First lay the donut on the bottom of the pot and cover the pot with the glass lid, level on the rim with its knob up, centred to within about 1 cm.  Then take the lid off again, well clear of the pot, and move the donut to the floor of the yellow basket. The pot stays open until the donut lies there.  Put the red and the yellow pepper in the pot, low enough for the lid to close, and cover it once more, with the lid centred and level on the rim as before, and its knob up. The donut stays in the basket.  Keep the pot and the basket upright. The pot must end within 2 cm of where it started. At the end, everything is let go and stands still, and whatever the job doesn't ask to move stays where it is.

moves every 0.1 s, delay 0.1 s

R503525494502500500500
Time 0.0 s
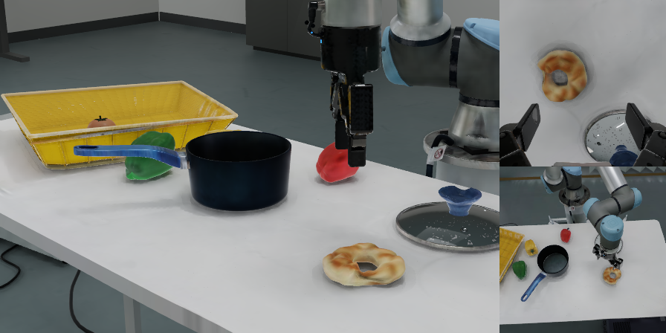C519 R528587503500600494507494400088

R508573485505500500500
R512594483506500500500
R508563491504500500500
R503519498
hold
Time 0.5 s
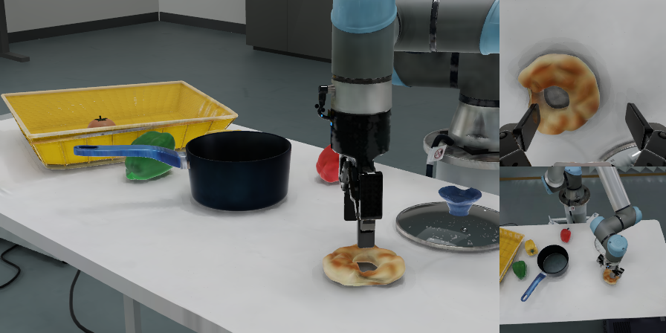C519 R531612498500600500507500400088

hold
hold
R500502500500500500474
R500505500500500500474
R500507500500500500476
R501509501501500500492
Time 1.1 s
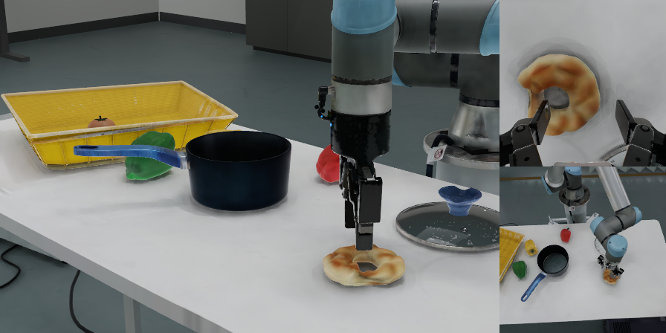C519 R531612498500600500507500400066

R501508501
R501507500
R500506500
R500506500
R500505500
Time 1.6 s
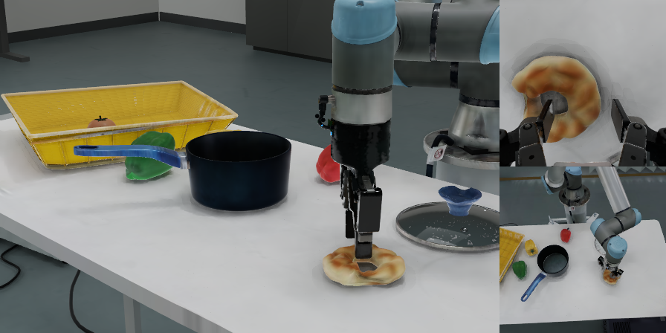C519 R531615498500600500507500400062

R500505501
R500505501
R500505501
R500505501
R500504501
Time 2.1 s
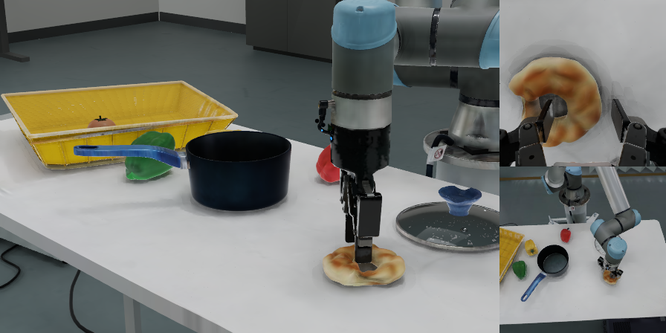C519 R531617498500600500507500400062

R500504501
R500504500
R500505501
R500505501
R500504501
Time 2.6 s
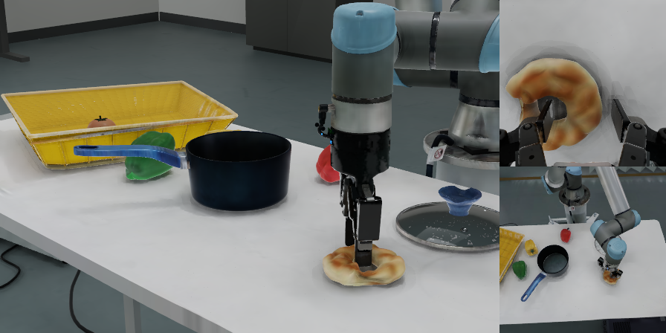C519 R531618498500600500507500400062

R500504500
R500504500
R500503501
hold
hold
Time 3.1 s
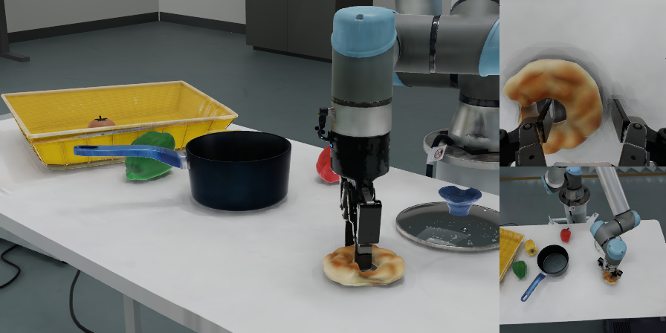C519 R531619498500600500507500400062

hold
hold
R500500500500500500460
R500500500500500500460
R500500500500500500460
R500500500500500500460
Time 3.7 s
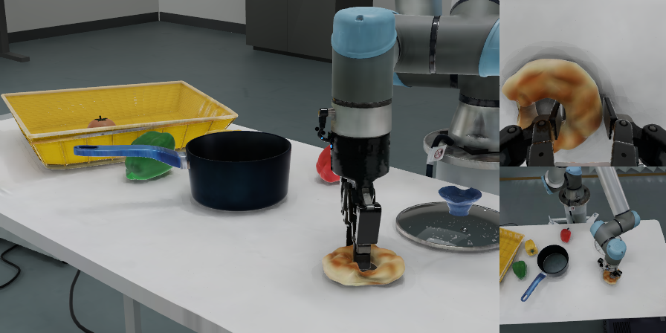C519 R531619498500600500507500400037

R500500500500500500471
R500500500500500500471
R500500500500500500471
hold
R500482498
R499444497
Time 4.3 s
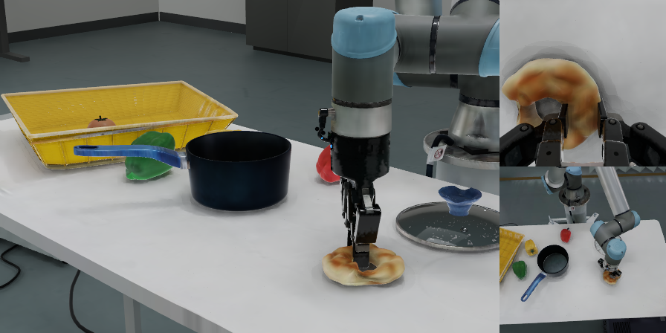C519 R531619498500600501507501400029

R500407498
R501411501
R501452502
R500487501
hold
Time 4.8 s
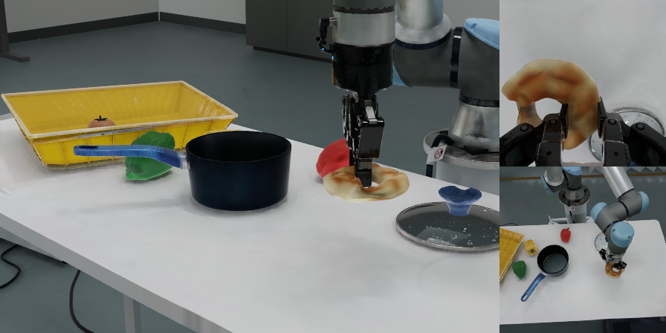C519 R531591498500600501507501400029

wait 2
R487500513
R454500549
R418500598
R436499579
R436500598
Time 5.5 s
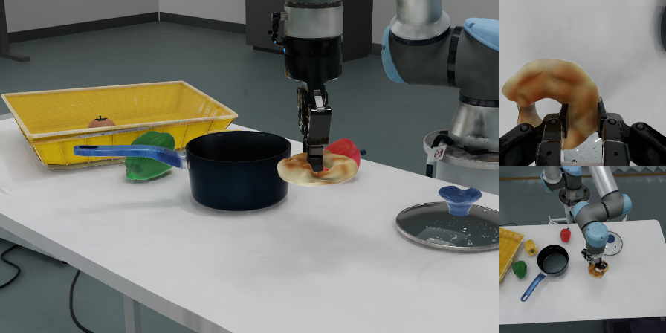C519 R513591519500600501507501400029

R440502615
R449502603
R469502583
R482502557
R485501548
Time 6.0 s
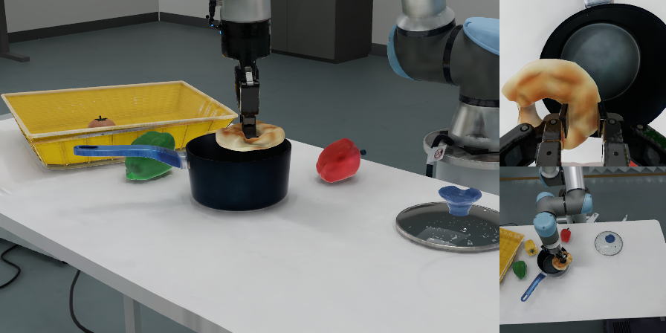C519 R493592561500600501507501400029

R497499511
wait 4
R500506499
R500512499
R499517499
R499518499
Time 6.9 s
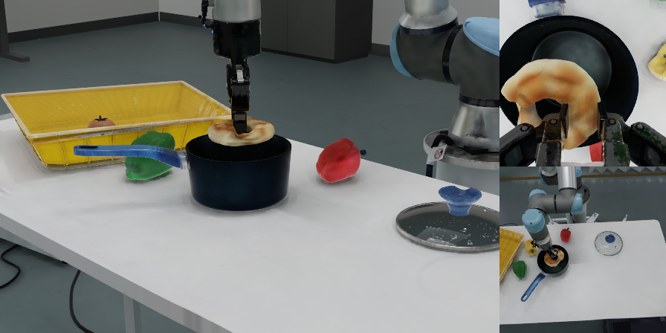C519 R491594568500600500507500400029

R499518499
R500518500
R500518500
R500518500
R499512499
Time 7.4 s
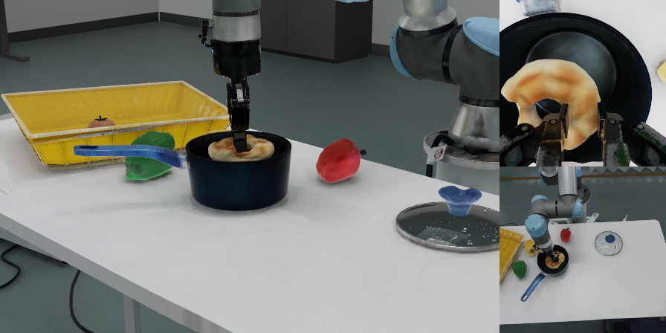C519 R491602568500600500507500400029

R500511500
R500512500
R500515500
R500514500
R500512500
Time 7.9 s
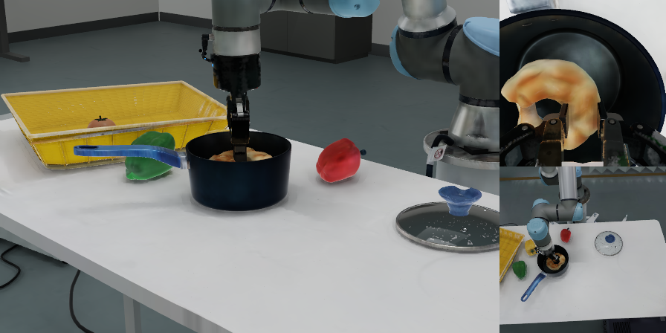C519 R491607568500600500507500400029

R500511500
R500510500
R500509500
R500508500
R500508500
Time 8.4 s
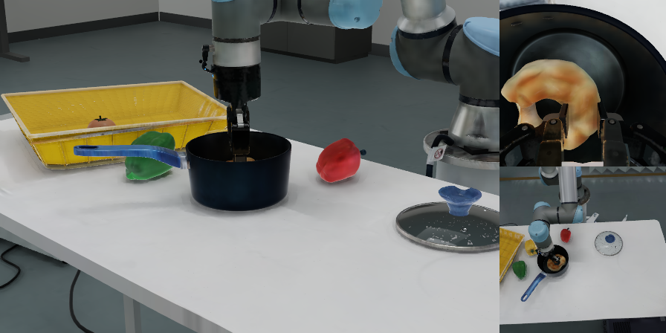C519 R491611568500600500507500400029

R500507500
R500507500
R500506500
R500506500
R500505500
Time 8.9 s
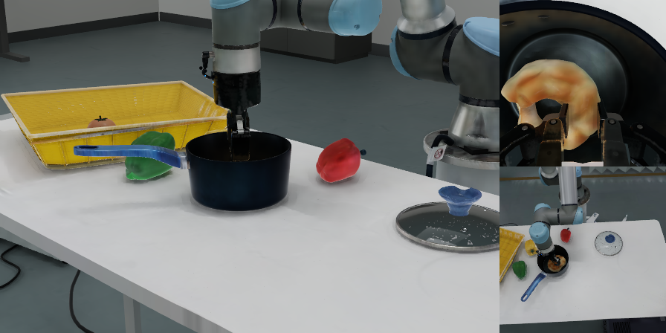C519 R491614568500600500507500400029

R500505500
R500505500
R500504500
R500504500
R500504500
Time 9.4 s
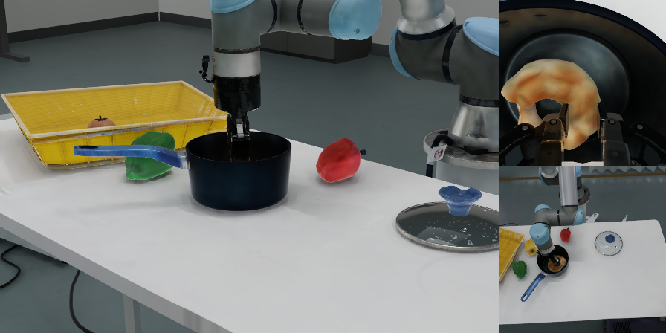C519 R491615568500600500507500400029

R500505500
R500503500
R500503501
R500503500
R500504500
R500505500
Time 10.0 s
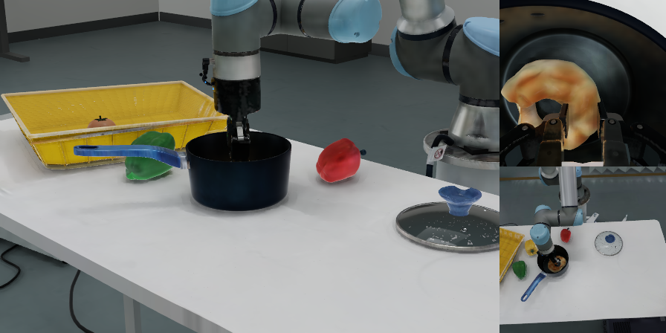C519 R491616568500600500507500400029

R500504500
R500503501
R500502500
hold
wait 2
R500501500500500500516
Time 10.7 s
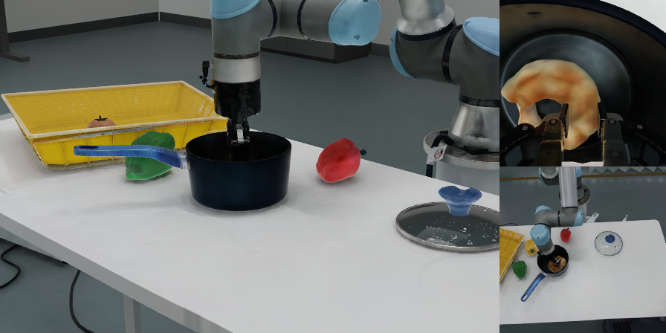C519 R491617568500600500507500400029

R500501500500500500516
R500500500500500500516
R500500500500500500508
hold
hold
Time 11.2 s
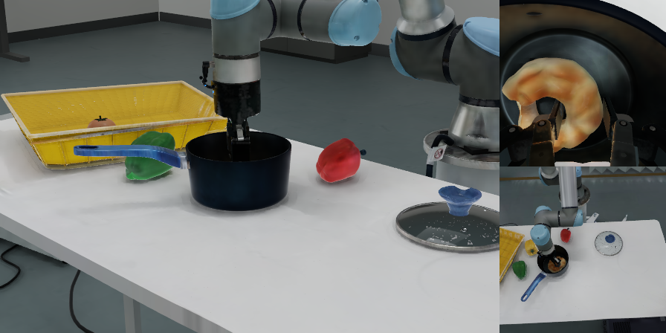C519 R491617568500600500507500400045

R499492500
R498470498
R497442497
R498423498
R501424501
R502444502
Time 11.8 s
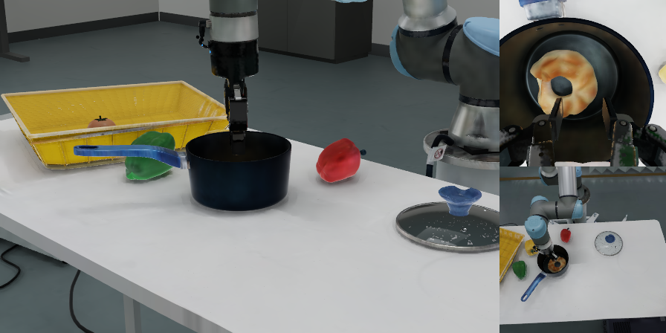C519 R490598567500600501507501400045

R502473502
R501492501
hold
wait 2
R505501494500499500500
R520504479500495500500
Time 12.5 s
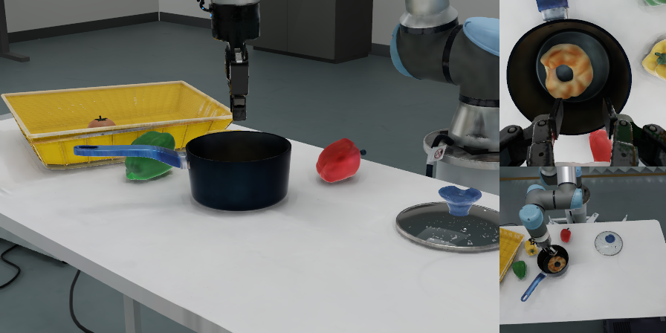C519 R491587568500600500507500400045

R543509458500491500500
R567514442499486500500
R586518435499483500500
R600520436500481500500
R609520443500480500500
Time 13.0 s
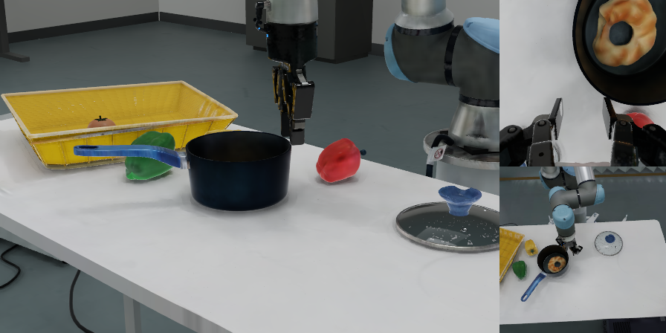C519 R516593546500600500526500403045

R611520454500480500500
R605518467500482500500
R592516478500484500500
R572512487500488500500
R545508494499492500500
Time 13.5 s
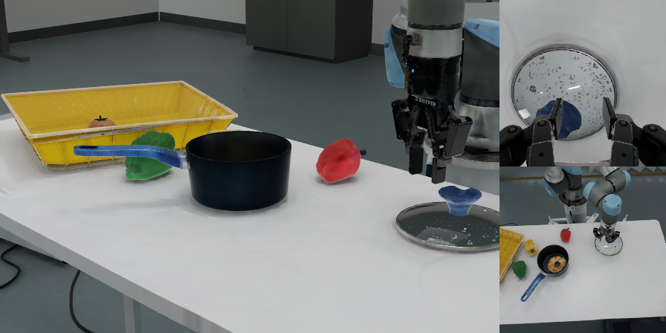C519 R562601528500600500552500415045

R520503498500497500500
R505501500
hold
hold
hold
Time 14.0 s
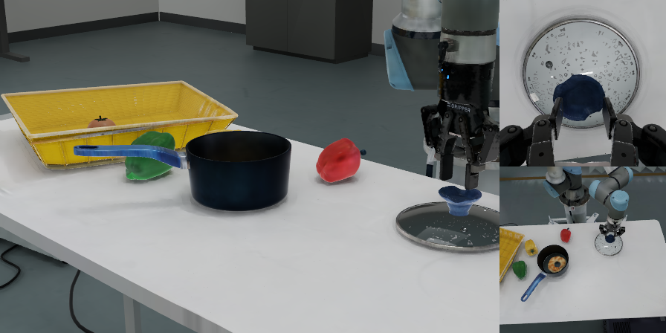C519 R571603527500600500556500417044

hold
R500500499500500500540
R500500499500500500540
R500503499500500500540
R500507500500500500527
R500509500500500500515
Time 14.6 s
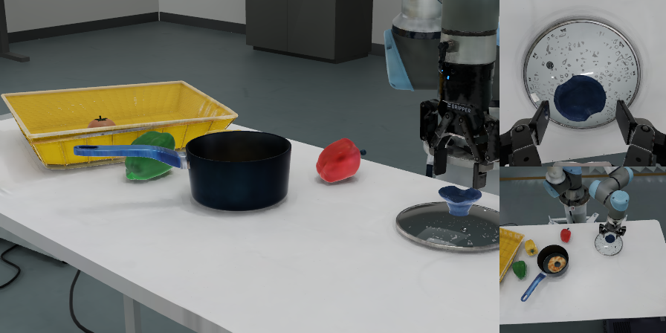C519 R571603527500600500556500417077

R500509501
R500508500
R500507500
R500506500
R500505501
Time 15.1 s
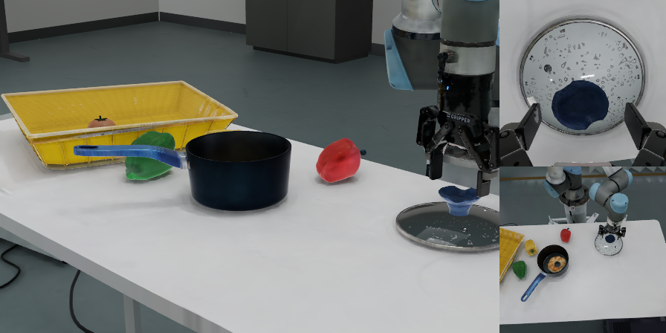C519 R571607527500600500556500417086

R500505501
R500505500
R500505500
R500504500
R500504501
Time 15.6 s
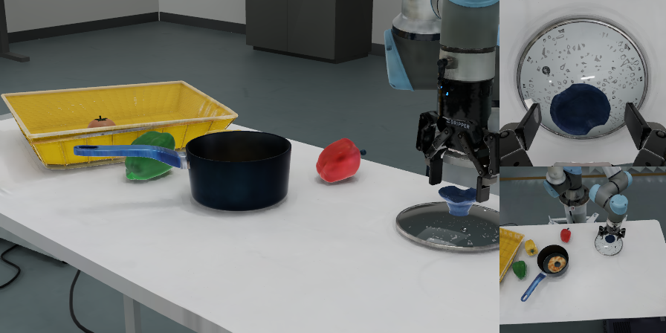C519 R571609527500600500556500417086

R500503501
R500504501
R500503500
R500504500
R500503500
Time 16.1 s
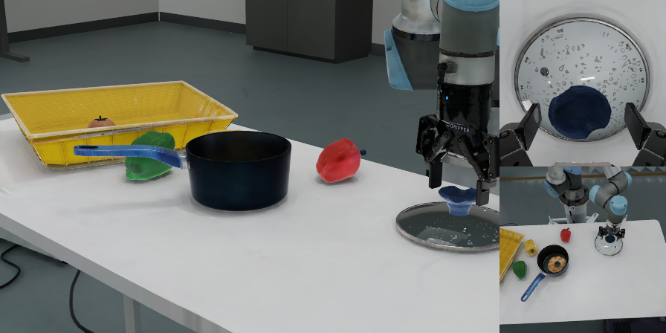C519 R571610527500600500556500417086

R500503500
R500503501
R500504501
R500504501
R500503500
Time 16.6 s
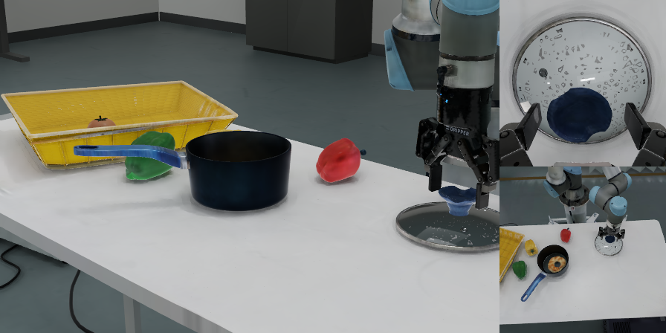C519 R571611527500600500556500417086

hold
hold
hold
hold
R500500500500500500460
R500500500500500500460
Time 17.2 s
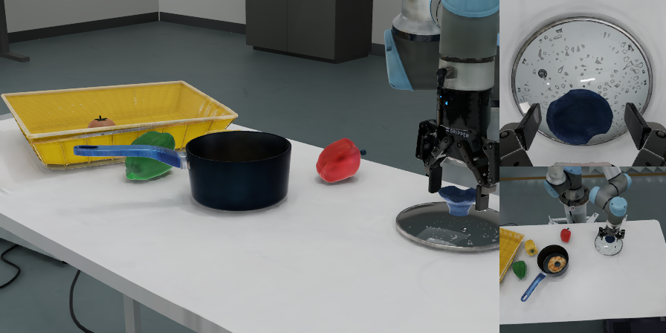C519 R571612527500600500556500417086

R500499500500500500460
R500499500500500500460
R500499500500500500460
R500499500500500500460
R500499500500500500460
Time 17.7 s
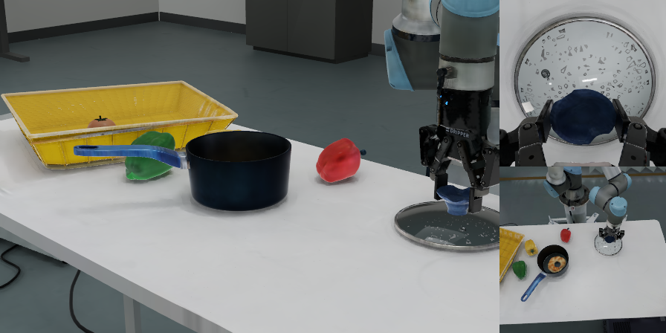C519 R571612527500600500556500417063

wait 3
R500484498
R500450496
R500417498
R500421502
R500457503
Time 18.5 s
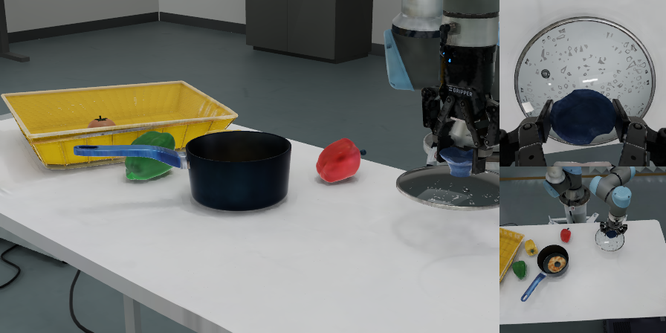C519 R571593526500600500556500417063

R500489501
hold
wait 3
R491500501
R466499504
R430497510
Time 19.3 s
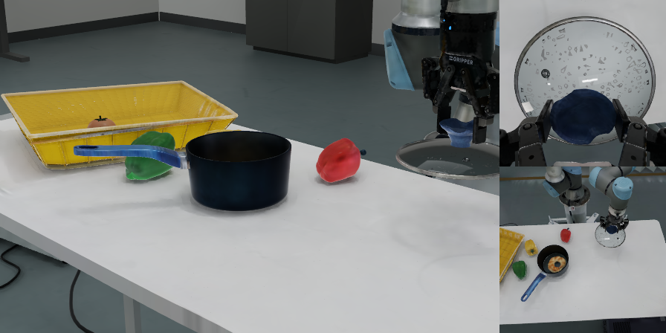C519 R569586527500600500556500417063

R398495521
R378495536
R371495552
R374497566
R389498571
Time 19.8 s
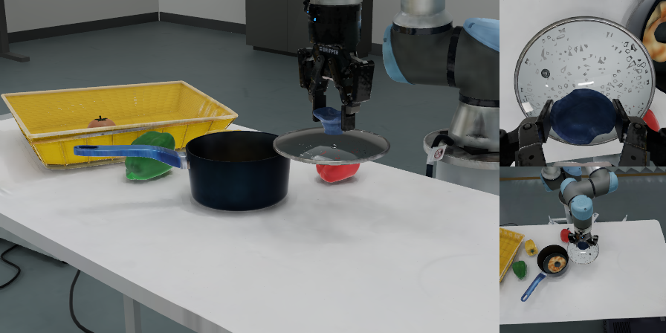C519 R521584542500600500556500417063

R413499566
R446499546
R477499522
R495500505
hold
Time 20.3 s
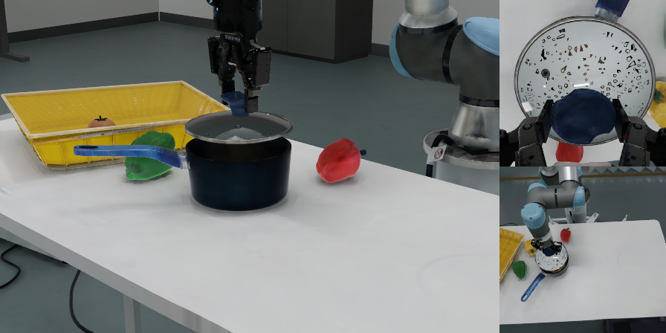C519 R491584564500600500556500417063

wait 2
R500503500
R500506501
R500508501
R499507501
R499506501
R499505501
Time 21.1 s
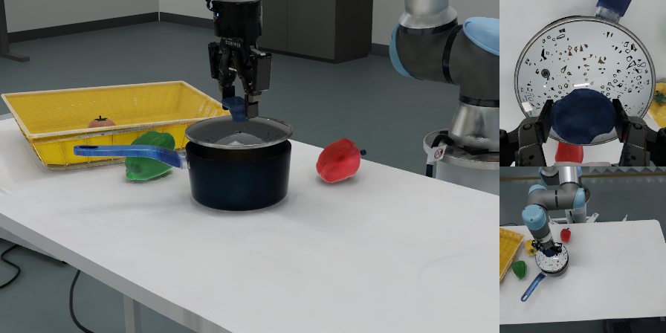C519 R491586564500600500556500417063

R500505502
R500505501
R500505502
R499504501
R499503501
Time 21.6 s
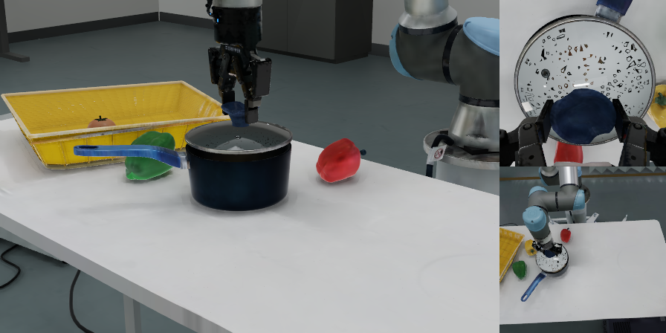C519 R491588565500600500556500417063

R499503501
R500503501
R500503501
R500503501
R499503501
